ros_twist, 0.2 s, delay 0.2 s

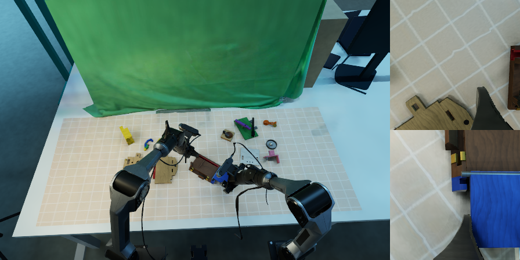R 300 -94 27, 32 38 -87, 81 -58 5, 59. L 411 80 78, 24 -15 -96, -54 -84 0, 34. Camera -112 33 1027, 56 0 -83, -2 -100 -2

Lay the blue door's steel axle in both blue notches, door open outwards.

right_twist: {linear: {x: 0.000, y: 0.000, z: 0.000}, angular: {x: 0.00, y: 0.00, z: 0.00}}
right_gripper: {position: 0.018}
left_twist: {linear: {x: 0.000, y: 0.000, z: 0.000}, angular: {x: 0.00, y: 0.00, z: 0.00}}
left_gripper: {position: 0.033}
